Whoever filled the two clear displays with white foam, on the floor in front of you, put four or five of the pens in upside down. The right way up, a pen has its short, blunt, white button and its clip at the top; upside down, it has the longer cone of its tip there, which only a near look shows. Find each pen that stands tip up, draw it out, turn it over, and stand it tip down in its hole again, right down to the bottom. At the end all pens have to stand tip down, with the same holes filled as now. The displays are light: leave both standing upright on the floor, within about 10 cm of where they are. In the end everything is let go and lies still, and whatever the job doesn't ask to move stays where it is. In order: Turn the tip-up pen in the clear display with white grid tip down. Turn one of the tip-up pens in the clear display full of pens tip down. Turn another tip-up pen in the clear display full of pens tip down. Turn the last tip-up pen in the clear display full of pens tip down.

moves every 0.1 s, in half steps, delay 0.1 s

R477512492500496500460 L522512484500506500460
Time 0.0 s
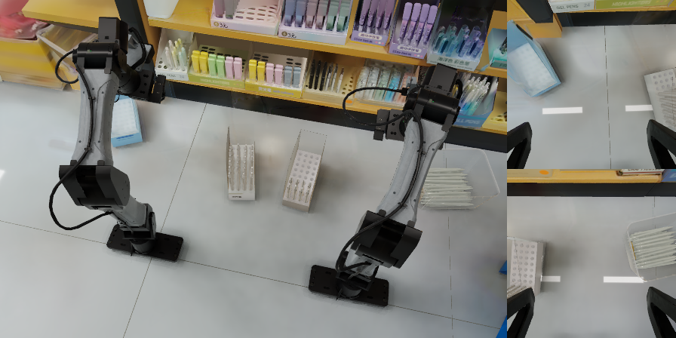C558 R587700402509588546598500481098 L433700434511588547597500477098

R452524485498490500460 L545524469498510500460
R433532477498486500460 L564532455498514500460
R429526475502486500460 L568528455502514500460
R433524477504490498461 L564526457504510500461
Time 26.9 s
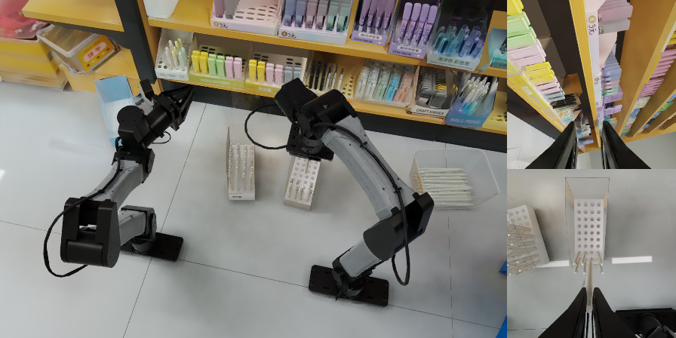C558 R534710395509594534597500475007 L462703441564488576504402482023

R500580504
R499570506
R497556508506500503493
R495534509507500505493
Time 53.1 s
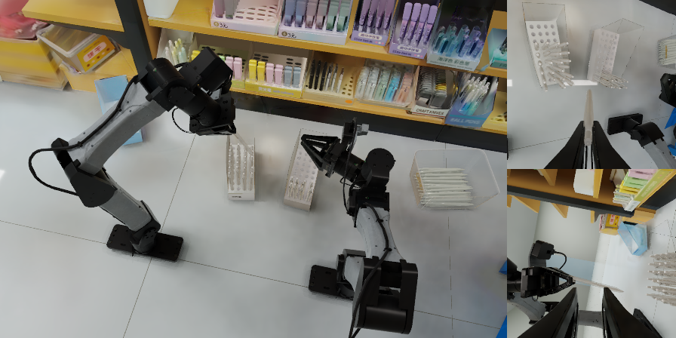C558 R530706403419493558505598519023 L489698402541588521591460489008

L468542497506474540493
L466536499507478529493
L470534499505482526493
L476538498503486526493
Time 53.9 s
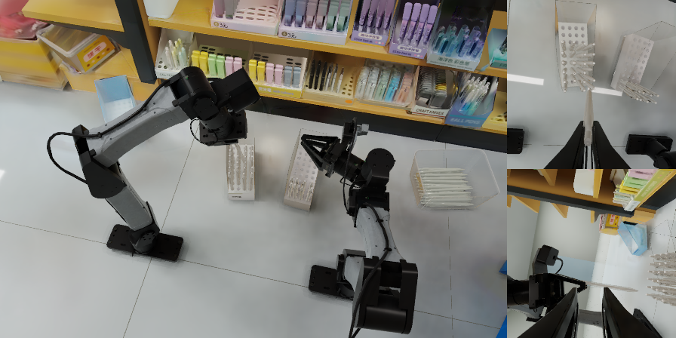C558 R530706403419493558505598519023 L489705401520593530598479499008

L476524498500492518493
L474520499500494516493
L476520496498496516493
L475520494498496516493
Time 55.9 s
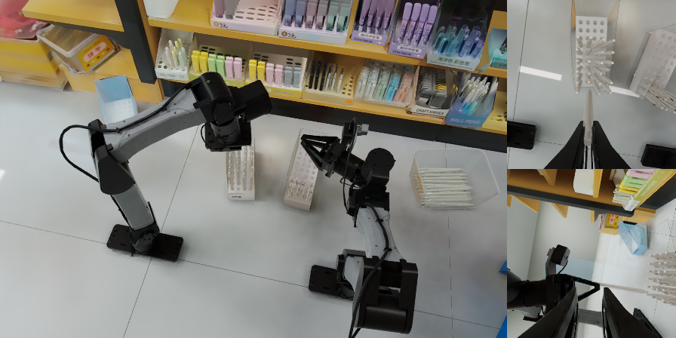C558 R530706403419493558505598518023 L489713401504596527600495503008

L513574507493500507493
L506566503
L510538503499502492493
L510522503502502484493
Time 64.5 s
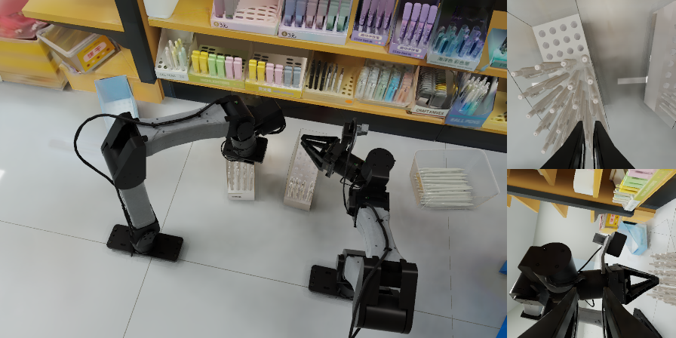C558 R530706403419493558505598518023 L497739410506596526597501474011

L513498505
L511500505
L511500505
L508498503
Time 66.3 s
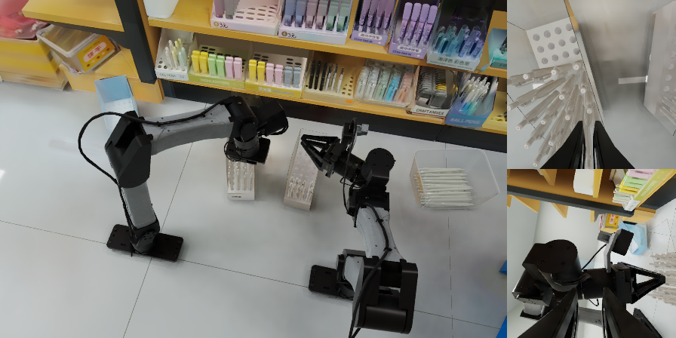C558 R530706403419493558505598518023 L499741411505596526596502473011

L498518500497498506500
L498518500497500506500
L498520498497500506500
L498516498497500506500
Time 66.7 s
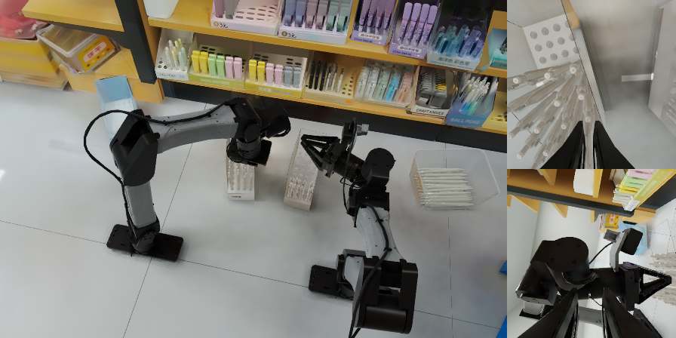C558 R530706403419493558505598518023 L499744412503597524596504473011

L498510498
L498506498
L498502498
L498502498
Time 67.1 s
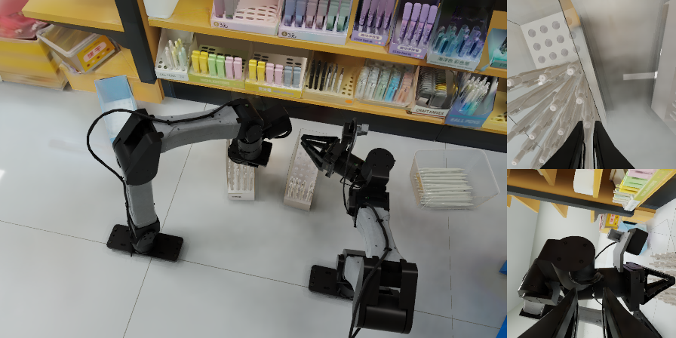C558 R530706403419493558505598518023 L499745412501597524596505473011

L498502498
L498502498
hold
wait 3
L498500500500498500489
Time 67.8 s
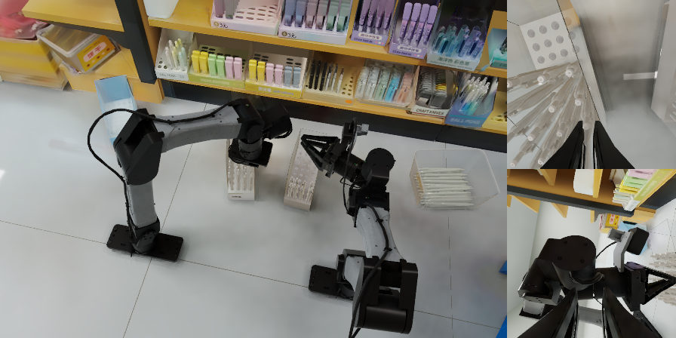C558 R530706403419493558505598518023 L499745412501597524596505473011

L498500500500498500489
L498500500500500500493
L498502500500500500493
L498500500500500500493
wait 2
L496486498
L496468496
L496444498
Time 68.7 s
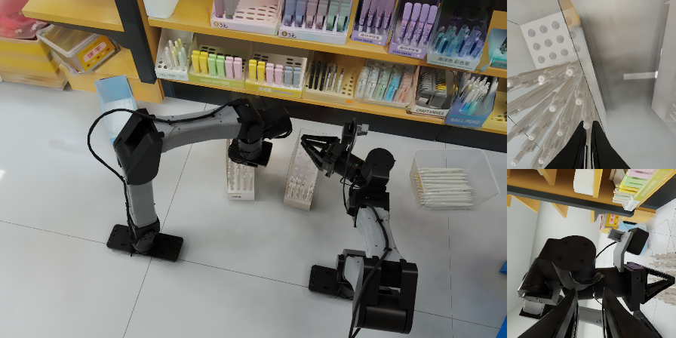C558 R530706403419493558505598518023 L499745412501597523596506473007

L496428498
L494416497
L491412495
L489418493
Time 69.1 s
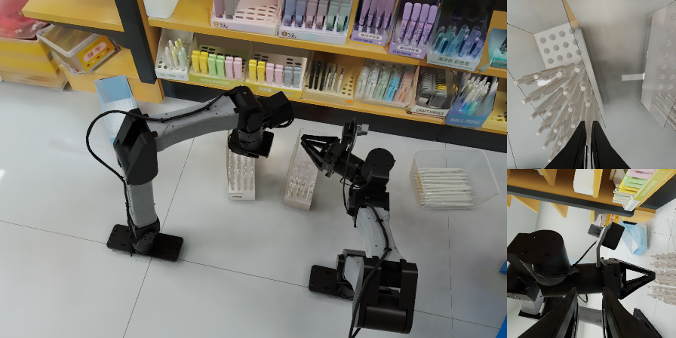C558 R530706403419493558505598518023 L500733412503597525596504473007

L483424490498500504493
L477428486498500502493
L477424486500500500493
L470420485503500492493
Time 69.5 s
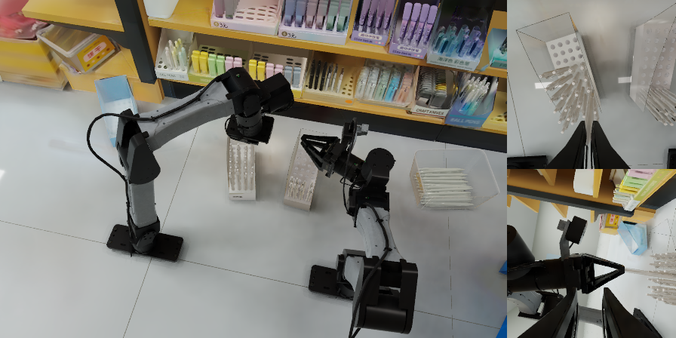C558 R530706403419493558505598518023 L500719412506596526596502473007

L464420482504500483493
L462426482504502479493
L463422492495504466493
L468422501486506457493
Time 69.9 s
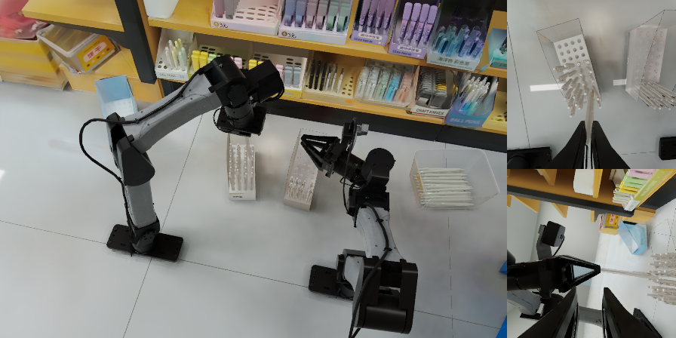C558 R530706403419493558505598518023 L496708410512595527596496474007

L472438503483510453493
L481454494483514449493
L490466481488518445493
L496472480492516441493
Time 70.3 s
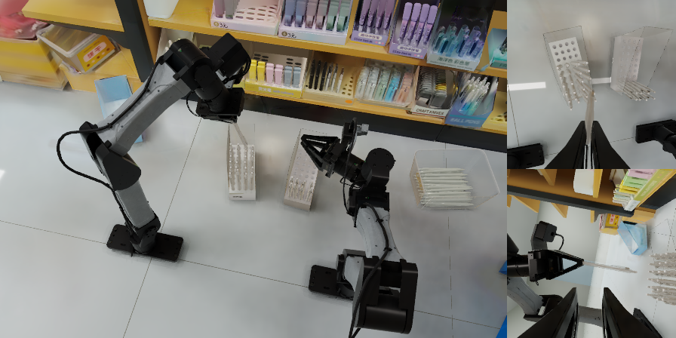C558 R530706403419493558505598518023 L488700413530593520594474477007

L506472483498516438493
L513472489499516434493
L519474492501516434493
L521476494503516433493
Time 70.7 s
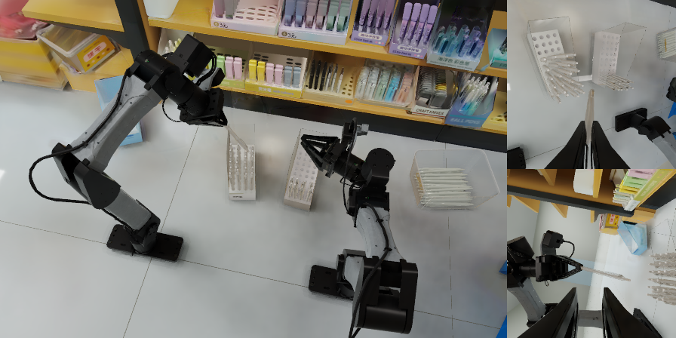C558 R530706403419493558505598518023 L483700410553584514584451480007

L527474493505518431493
L529474491507516431493
R497500486500490500516 L531474491509516429493
R493500475500482498516 L531474489509516429493
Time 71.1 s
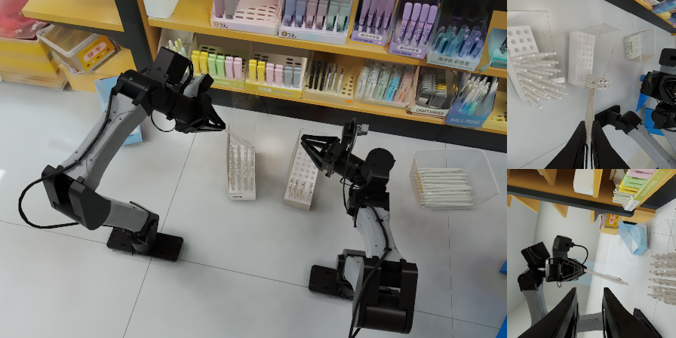C558 R530706403419493558505598518027 L483703409573567511568429482007

R490500463500474498509 L533472491509514429493
R487500455500470496500 L535470490509514429493
R478500466500476498500 L537472490509512429493
R472498479500484500500 L535470490509512431493
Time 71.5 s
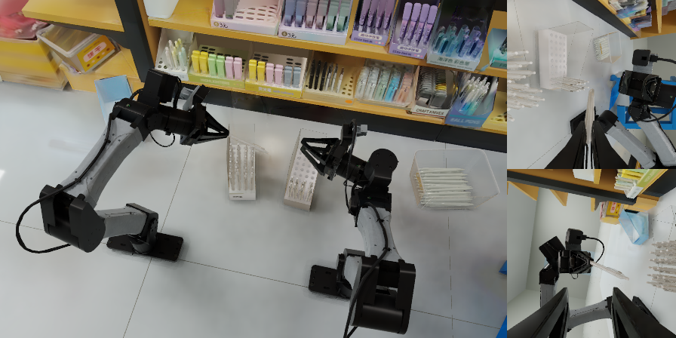C558 R529706399414495550505598519039 L485707407589545508545412484007

R473496491500490500500 L535464490511510435493
R477496494500494500500 L531454493514510440493
R486496501 L527450491517510448493
R490496505 L519444488518510460493
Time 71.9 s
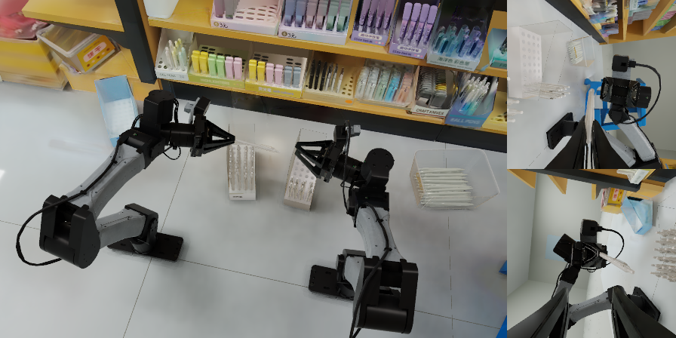C558 R526707397411495545504598518039 L489711407597522508522403489007

R494494505 L517448484519508466493
R496492504 L514456482519508468493
R498492504 L516470480515508468493
R498492502 L515474484513506469493
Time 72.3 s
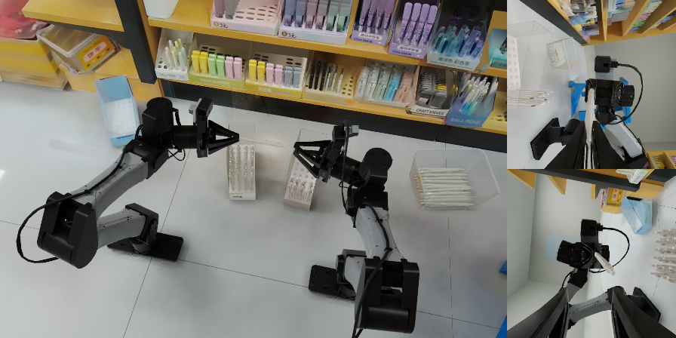C558 R525707398411495545504598518039 L492709406599508507509401487007

R498492502 L511470487514504475493
R498492502 L505466489516502478493
R498492500 L501462490518502484493
R498492500 L499470490515502488493
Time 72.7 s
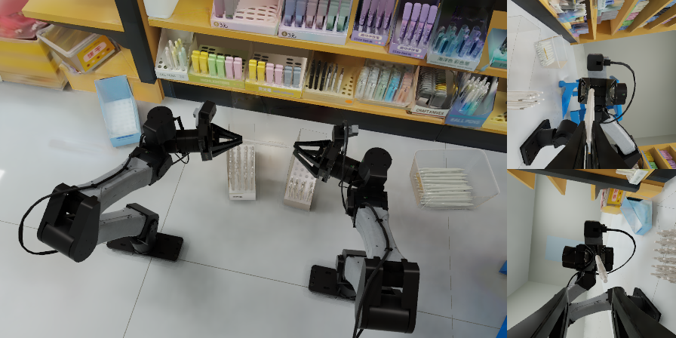C558 R525707398411495545504598518039 L493709405600500505501401487007

R500496500 L499480490511502491493
L499482490511502493493
L499486492509502493493
L499488494508502495493
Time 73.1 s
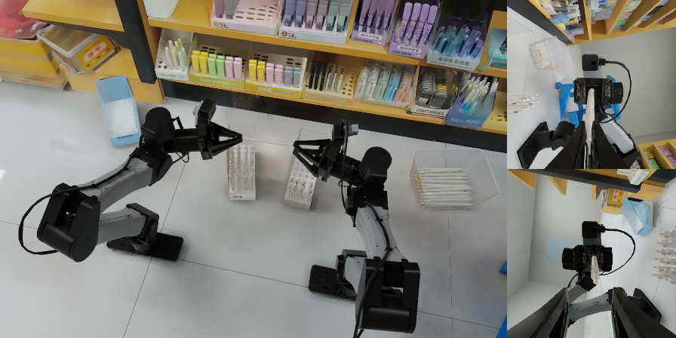C558 R525706398411495546504598519039 L493707405600497505498401484007

L499492494506502497493
L500496496
hold
hold
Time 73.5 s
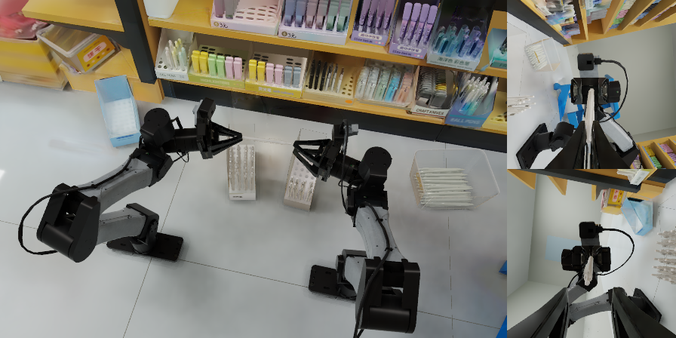C558 R525706398411495546504598519039 L493706404600495504496402482007

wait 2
R486494505500498498500
R477492510500496496500
R475492513
R479504514
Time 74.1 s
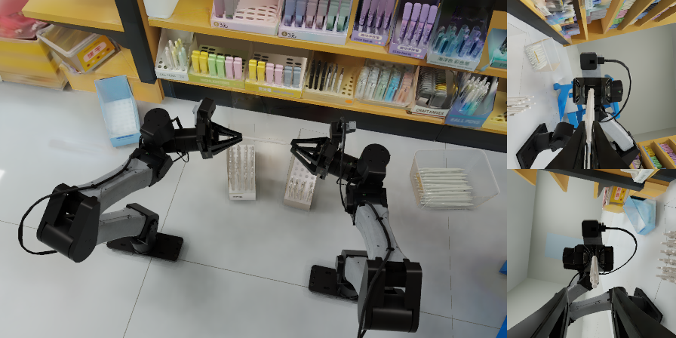C558 R523704398410495543505598521039 L493706404600495504496402482007

R483514514494502499500
R481514512494502499500
R483510512494504499500
R483508512
